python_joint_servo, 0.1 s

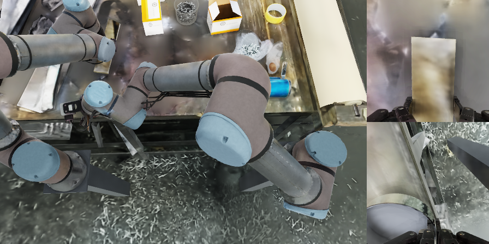R joints 155 -45 83 -157 -86 -6, 216 371 48, 15 47 -87, -95 31 0, 5. L joints 62 -73 119 -140 -89 -19, 516 320 37, 7 -1 -100, 16 99 0, 62. Camera -162 -14 951, 34 0 -94, -4 -100 -2
right.servo_j([2.698, -0.783, 1.453, -2.747, -1.503, -0.097])
right.gripper.move(0.005)
left.servo_j([1.074, -1.270, 2.084, -2.440, -1.547, -0.324])
left.gripper.move(0.062)

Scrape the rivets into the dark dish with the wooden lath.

right.servo_j([2.694, -0.979, 1.824, -2.927, -1.500, -0.101])
right.gripper.move(0.000)
left.servo_j([0.919, -1.399, 2.250, -2.472, -1.536, -0.547])
left.gripper.move(0.021)
